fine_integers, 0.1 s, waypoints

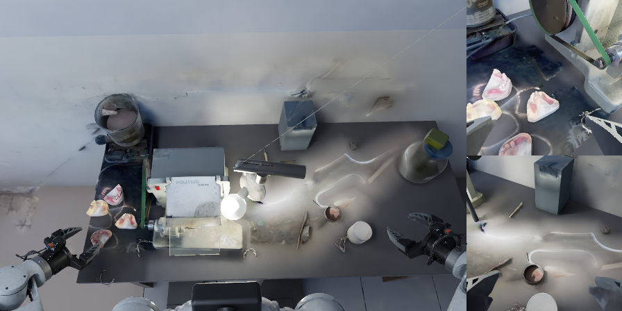R 260 -504 298, 69 41 -59, 50 -87 -1, 79. L 267 446 187, 64 -43 -63, -56 -83 0, 79. Camera 32 -14 1251, 44 -1 -90, -2 -100 0
26014,-50388,29816,-25196,-6627,-12674,7880,26692,44643,18674,25208,-7740,11933,7880

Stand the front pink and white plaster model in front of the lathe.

26014,-50388,29816,-25196,-6627,-12674,7880,27572,48377,9997,24795,-9379,10836,7880
